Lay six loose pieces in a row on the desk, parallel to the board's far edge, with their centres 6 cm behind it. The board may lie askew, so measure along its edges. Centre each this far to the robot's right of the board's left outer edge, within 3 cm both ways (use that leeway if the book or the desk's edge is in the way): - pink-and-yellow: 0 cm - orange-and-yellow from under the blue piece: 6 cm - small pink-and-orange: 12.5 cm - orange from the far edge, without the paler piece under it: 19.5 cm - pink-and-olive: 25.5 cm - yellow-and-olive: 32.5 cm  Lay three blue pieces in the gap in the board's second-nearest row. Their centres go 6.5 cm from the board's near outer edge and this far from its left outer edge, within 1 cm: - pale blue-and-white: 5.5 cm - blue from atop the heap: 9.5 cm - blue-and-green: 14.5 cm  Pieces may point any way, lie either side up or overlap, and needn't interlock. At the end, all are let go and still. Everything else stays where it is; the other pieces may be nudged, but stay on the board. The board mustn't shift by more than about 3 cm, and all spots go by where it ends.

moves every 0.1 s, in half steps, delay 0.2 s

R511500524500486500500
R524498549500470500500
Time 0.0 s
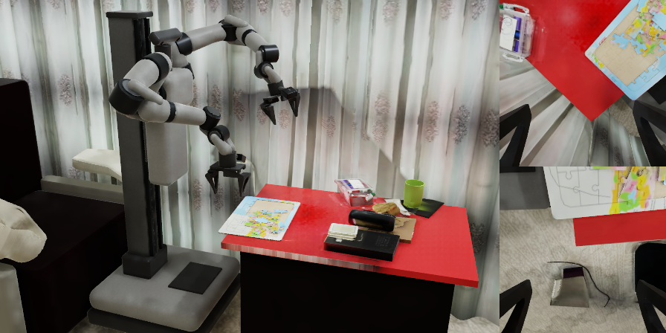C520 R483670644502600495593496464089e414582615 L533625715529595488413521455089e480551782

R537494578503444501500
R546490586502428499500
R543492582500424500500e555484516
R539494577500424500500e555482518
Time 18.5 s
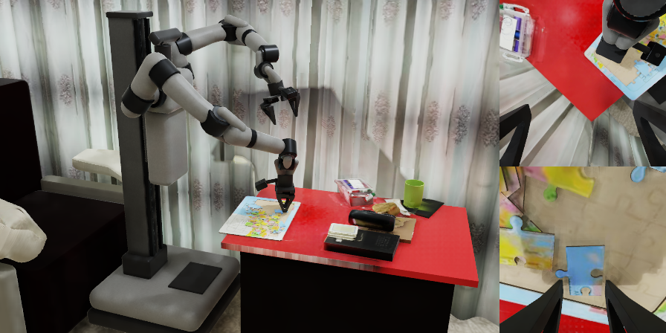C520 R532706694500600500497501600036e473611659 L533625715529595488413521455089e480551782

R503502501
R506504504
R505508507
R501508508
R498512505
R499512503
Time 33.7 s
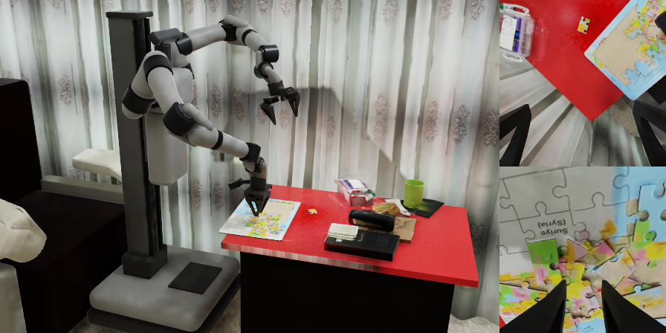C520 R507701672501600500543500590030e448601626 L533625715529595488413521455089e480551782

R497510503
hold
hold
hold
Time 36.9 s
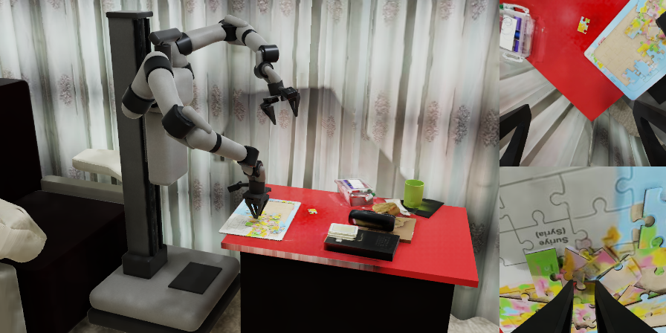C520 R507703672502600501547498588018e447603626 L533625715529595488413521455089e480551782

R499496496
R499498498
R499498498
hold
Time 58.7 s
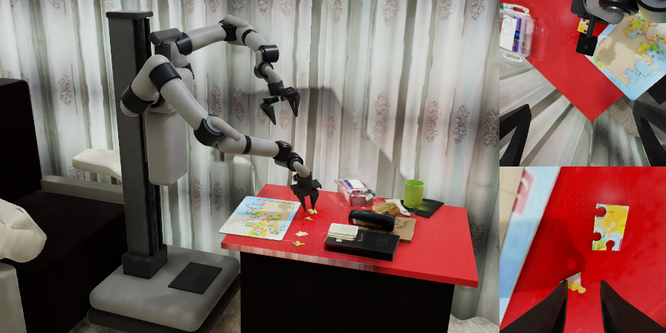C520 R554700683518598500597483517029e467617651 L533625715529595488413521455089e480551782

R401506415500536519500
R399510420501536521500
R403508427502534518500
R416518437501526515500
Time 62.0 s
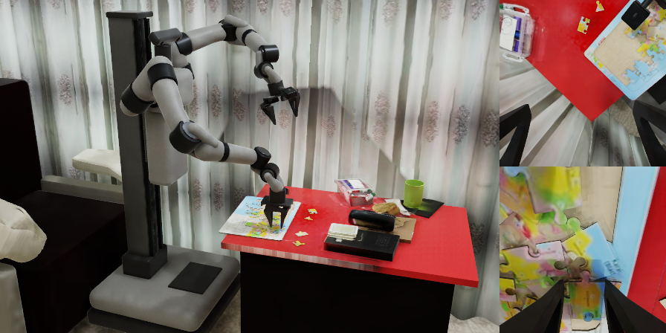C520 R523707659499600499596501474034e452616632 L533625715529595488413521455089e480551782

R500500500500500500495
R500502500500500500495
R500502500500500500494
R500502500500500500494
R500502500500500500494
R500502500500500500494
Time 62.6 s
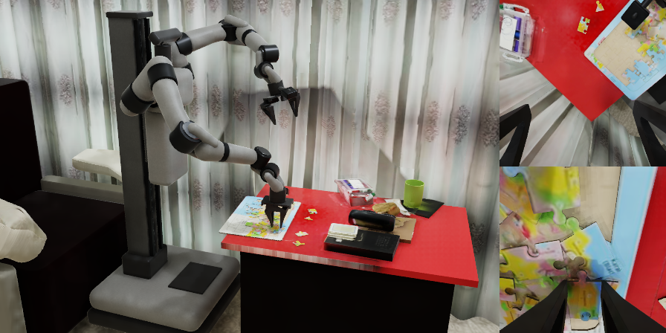C520 R524707659499600499596501474026e452616632 L533625715529595488413521455089e480551782

R499502498500500500494
R498500501500500500494
R497496499500500500495
R500490500500500500507
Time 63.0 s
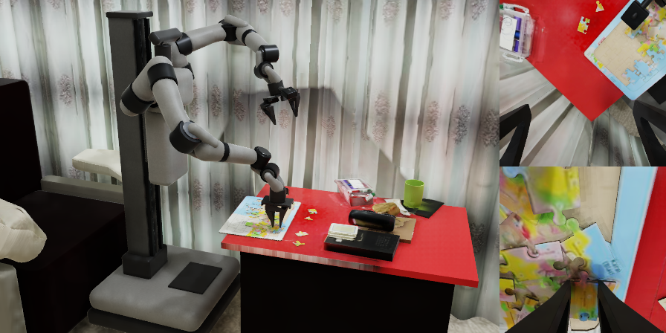C520 R524707659499600499596501474022e452616632 L533625715529595488413521455089e480551782

R501474502
R500460500
R501468496
R497486492
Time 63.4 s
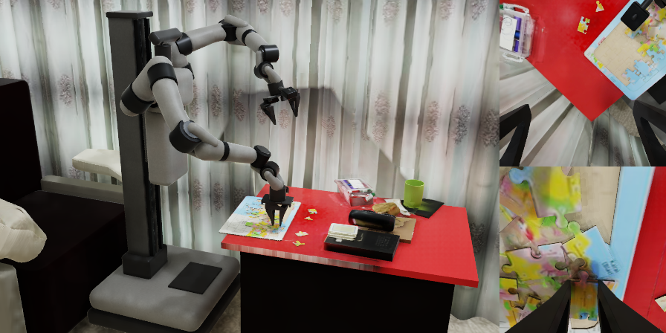C520 R524704660500600499597500474022e451616632 L533625715529595488413521455089e480551782

R492498496
R493500498
R494498500
R494498500
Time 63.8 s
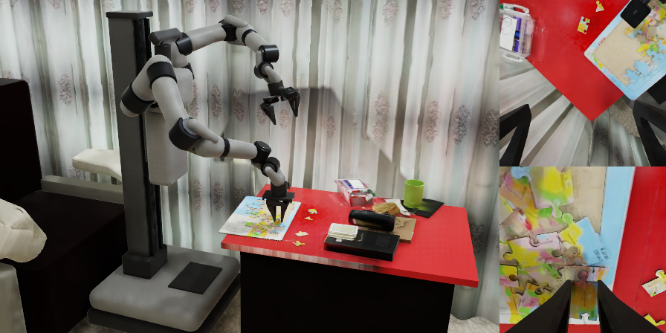C520 R525701659501600498597498474022e451613631 L533625715529595488413521455089e480551782

R496498499
hold
hold
hold
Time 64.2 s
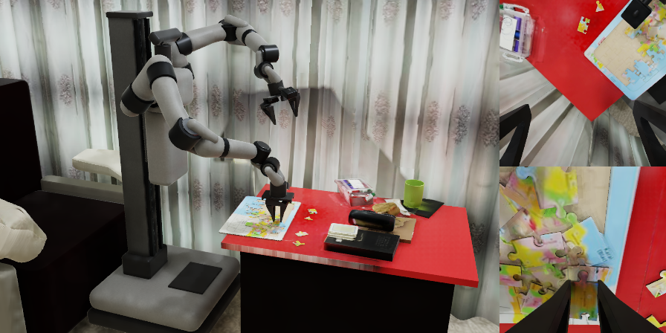C520 R524701660500600499597500474022e451613631 L533625715529595488413521455089e480551782

hold
R522496507499488498500
R545494513499476498500
R580494520497450492500
R600492534496428489500
R601498534496428489500
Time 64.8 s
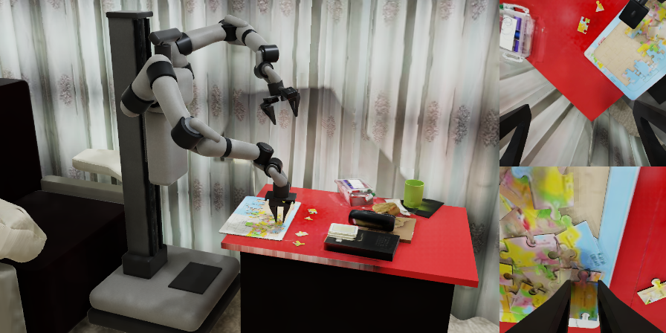C520 R528702660499600499599500486022e454613633 L533625715529595488413521455089e480551782

R596504536498434490500
R561520527499460492500
R532532524500482494500
R511526519501490497500
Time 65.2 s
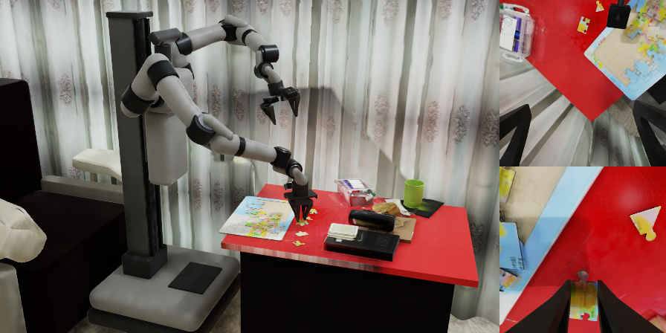C520 R547703664506600497595495532022e463613643 L533625715529595488413521455089e480551782

R502512512
R506498506501498497514
R510496503501500497513
R510496503501500497508
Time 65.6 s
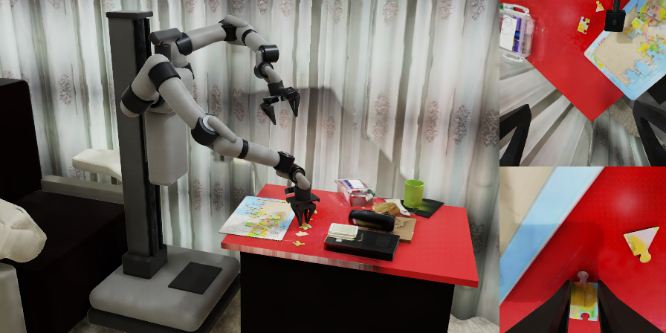C520 R548708666506600498593495537024e466615648 L533625715529595488413521455089e480551782

R508496505
R503498503
hold
hold
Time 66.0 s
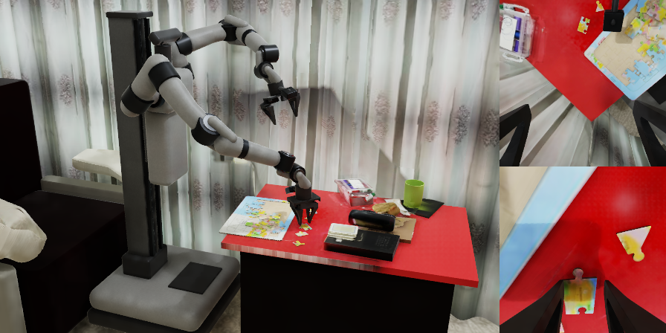C520 R549707667507600498593494537034e466615648 L533625715529595488413521455089e480551782

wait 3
R494480500500492500500
R485458501500484500500
R453458498499458503500
R419474489496438506500
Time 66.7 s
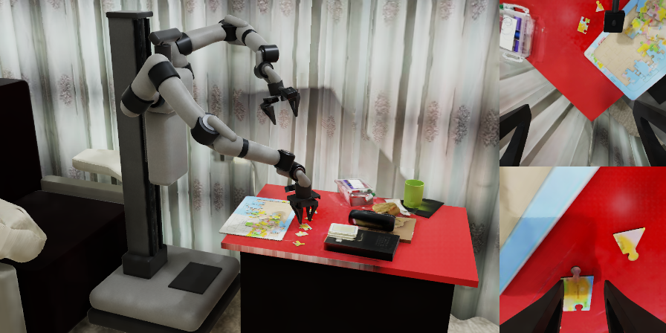C520 R549704668509600499591493541034e465614646 L533625715529595488413521455089e480551782

R407492483495432508500
R415498484495432508500
R424498489496430506500
R425498497498428505500
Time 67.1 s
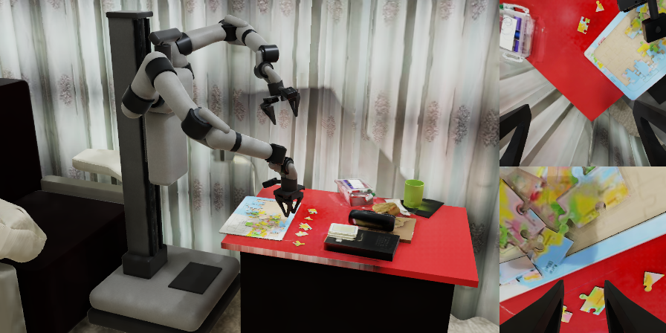C520 R533700669504600501563497577034e460607637 L533625715529595488413521455089e480551782

R420508497498436505500
R420516495497444503500
R449528495499466503500
R481538494499488503500
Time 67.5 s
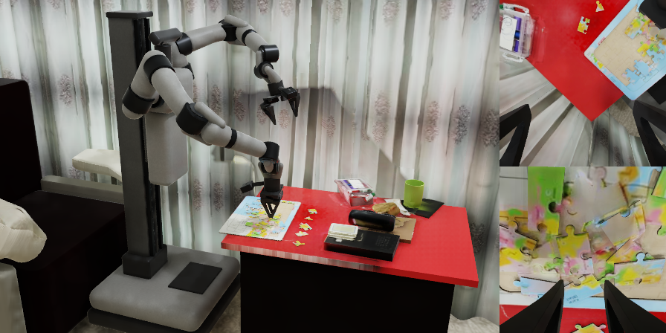C520 R518700669501600500518500598034e457603633 L533625715529595488413521455089e480551782

R499524496
R495510510
R497502510
R498502507
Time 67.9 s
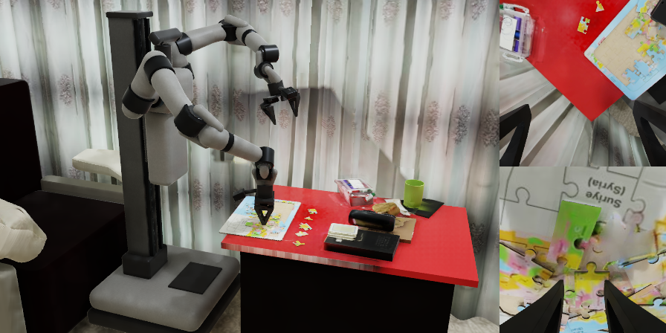C520 R513705666500600498508502600034e456604633 L533625715529595488413521455089e480551782

R500500506
R499500504
hold
hold
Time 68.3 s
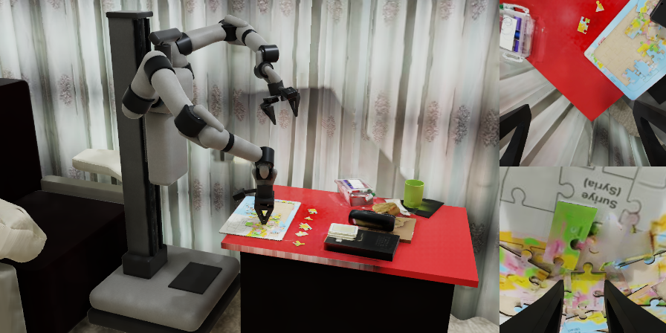C520 R513705667500600499508501600034e456604633 L533625715529595488413521455089e480551782

hold
R499502503
R498506507
R498508505
R499510504
R500510500
R502512499
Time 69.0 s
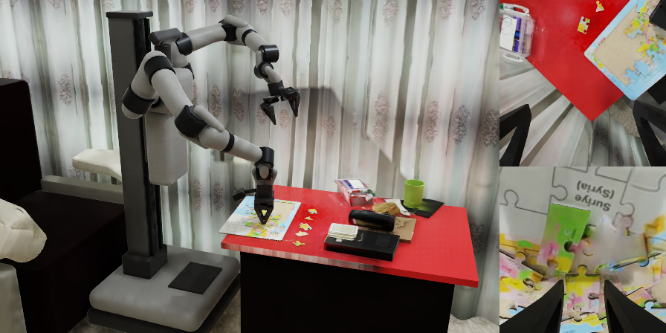C520 R512706668500600499507501600034e456605633 L533625715529595488413521455089e480551782

R502512495
R501512496
R500500500
hold
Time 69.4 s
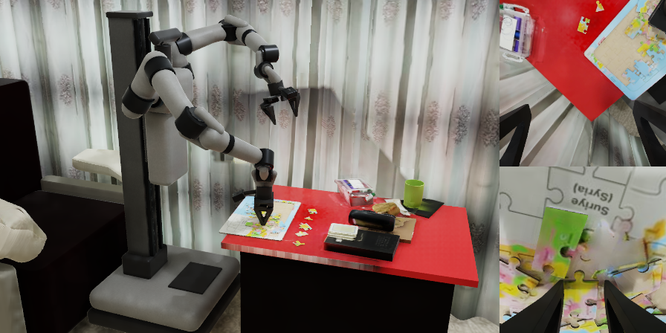C520 R512707669499600500507500600034e456606633 L533625715529595488413521455089e480551782

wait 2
R501502497500500500495
R501502497500500500495
R499502498500500500494
R498502501500500500494
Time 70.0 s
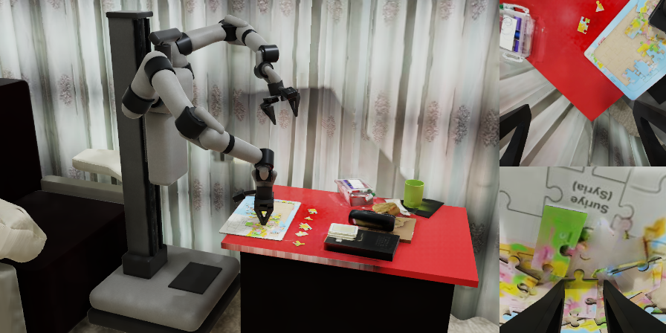C520 R513707669500600500507500600031e456606633 L533625715529595488413521455089e480551782

R499500498500500500494
R499500498500500500494
R499500498500500500494
R500500500500500500495
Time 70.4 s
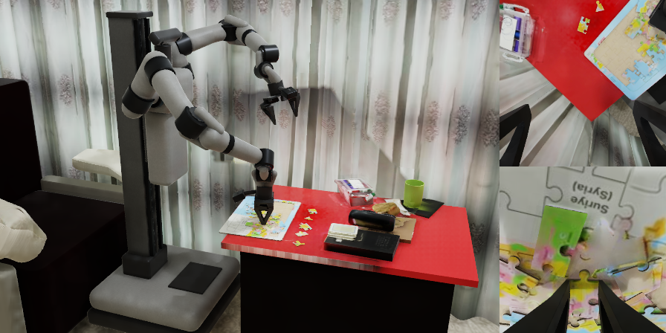C520 R513707669500600500507500600023e456606633 L533625715529595488413521455089e480551782

R500496500500500500495
R500490500500500500507
R500474500
R501460497
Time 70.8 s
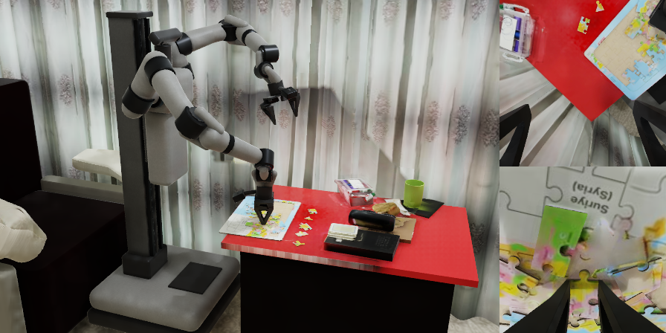C520 R513707669500600500507500600023e456605633 L533625715529595488413521455089e480551782

R504470492
R501488491
R498500494
R497500497
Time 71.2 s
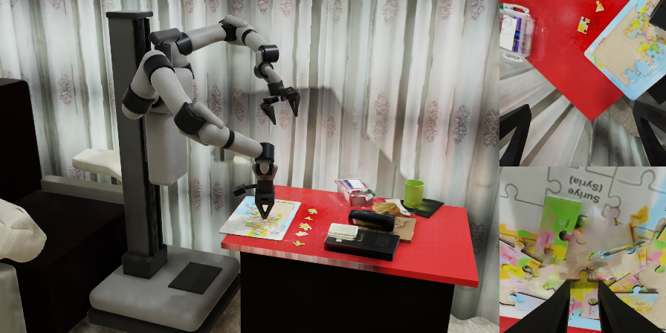C520 R513702670501600501507499600023e456602632 L533625715529595488413521455089e480551782

hold
R497500497
hold
hold
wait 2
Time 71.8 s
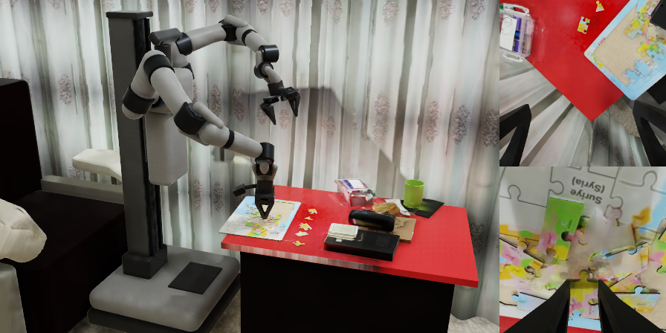C520 R513702669501600500507500600023e456602632 L533625715529595488413521455089e480551782

hold
R514492514502504499500
R528482526503508497500
R562484554507520489500
R589488576508532482500
R597496591514540480500
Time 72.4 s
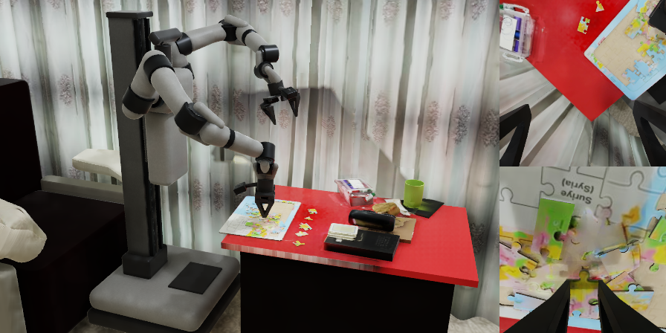C520 R515701672501600501512499599023e457603633 L533625715529595488413521455089e480551782

R590502595516544479500
R588504591516548479500
R590500591515548477500
R591500593516548479500
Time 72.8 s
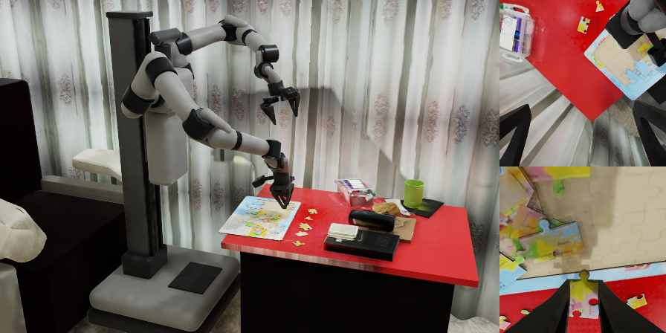C520 R535699688517598506540487591023e462609640 L533625715529595488413521455089e480551782

R589502593516544479500
R582506585513534483500
R574510582510526486500
R548518557507516489500
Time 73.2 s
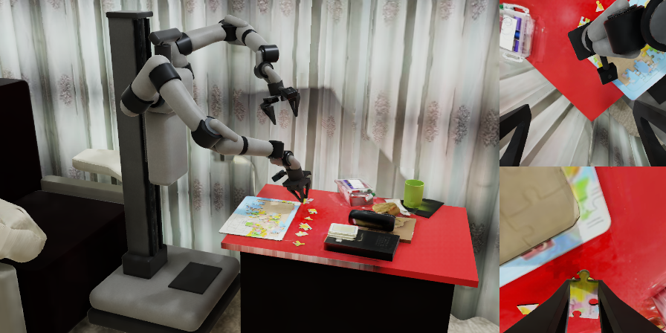C520 R553700704533594507564472571023e467619652 L533625715529595488413521455089e480551782

R524526538506506494500
R512518515
R506508500
R506496504501500496514
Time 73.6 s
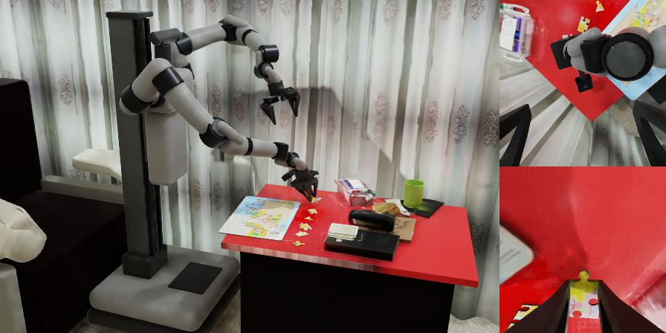C520 R561704713538592507570467563023e471623666 L533625715529595488413521455089e480551782

R508494504501500496513
R508494504501500497508
R506496504
R506496504
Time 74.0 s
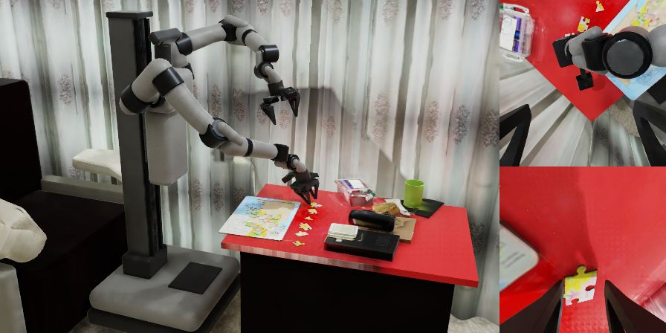C520 R561705712538592506570467563035e471623666 L533625715529595488413521455089e480551782

R503498503
hold
hold
hold
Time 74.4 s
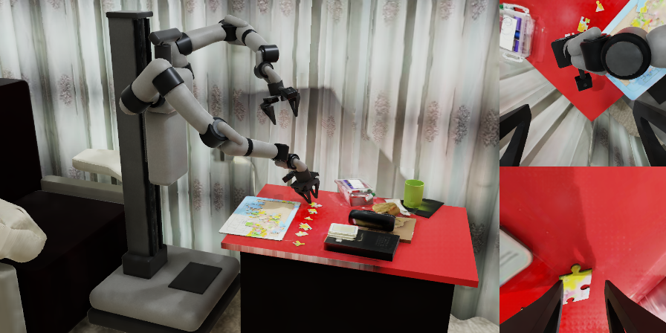C520 R561705713539592507570466563035e471623666 L533625715529595488413521455089e480551782

hold
R500488500
R500476500
R490452497
R483438487
R467434478496500501535
R453434475496502501535
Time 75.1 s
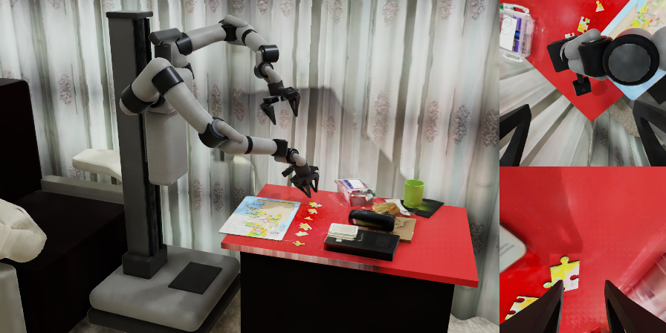C520 R561698715540591509569464563035e470622662 L533625715529595488413521455089e480551782

R439446471497502503521
R435456468
R446474468
R459486474
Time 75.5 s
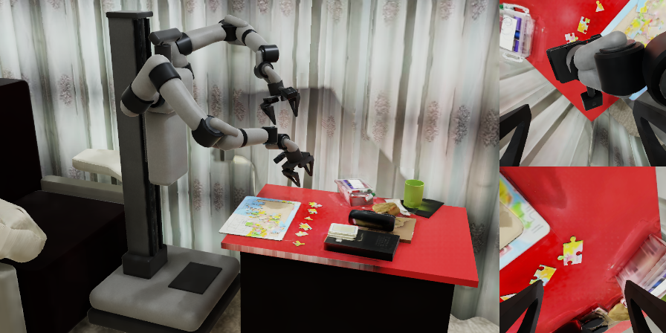C520 R551684713541591509568463563069e466617650 L533625715529595488413521455089e480551782

R477498483
R488504490
R494504494
R494504494
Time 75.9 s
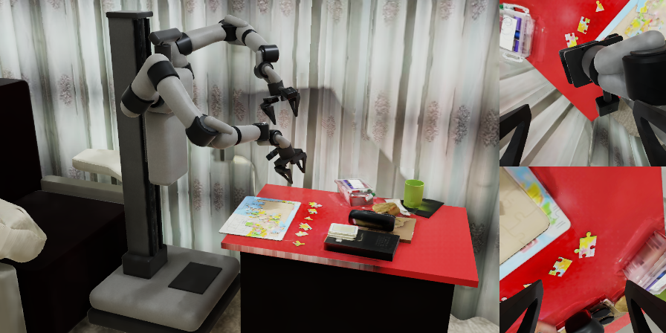C520 R546681710541591508568464563069e463615643 L533625715529595488413521455089e480551782

R494504494
R496502495
hold
hold
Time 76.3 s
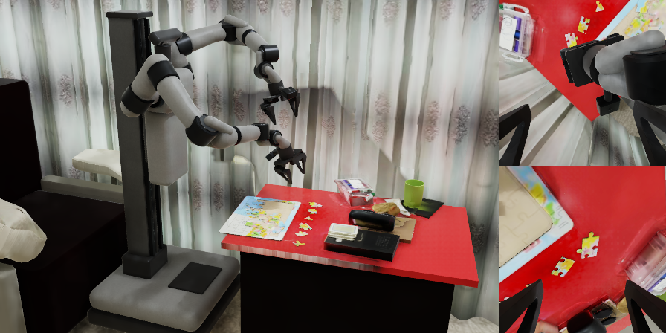C520 R545681710540591507569465563069e463614643 L533625715529595488413521455089e480551782

hold
hold
hold
hold
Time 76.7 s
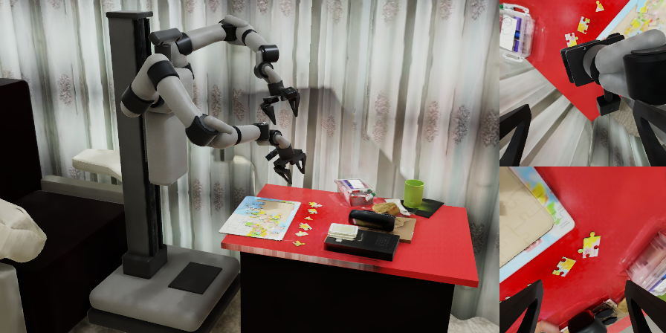C520 R545681710539592507569465563069e463614643 L533625715529595488413521455089e480551782

hold
hold
hold
hold
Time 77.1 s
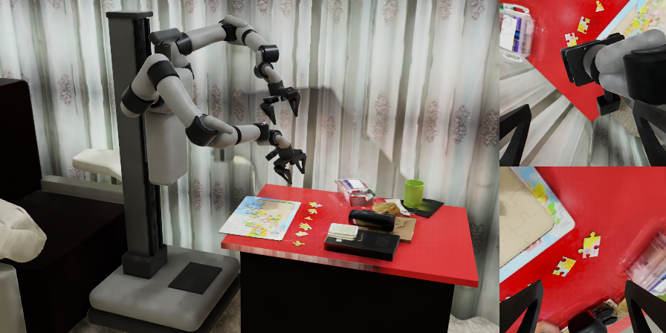C520 R545681710539592507569465563069e462614643 L533625715529595488413521455089e480551782

hold
hold
hold
hold
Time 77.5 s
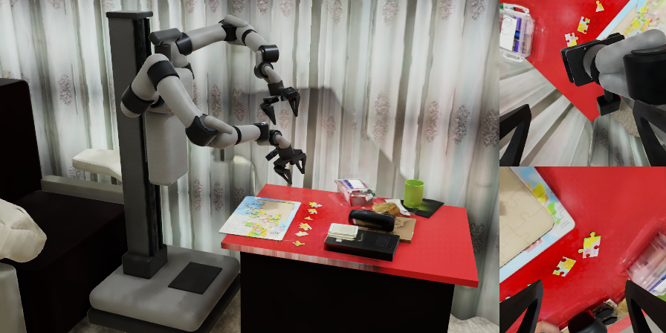C520 R545681710539592507569465563069e462614643 L533625715529595488413521455089e480551782

done
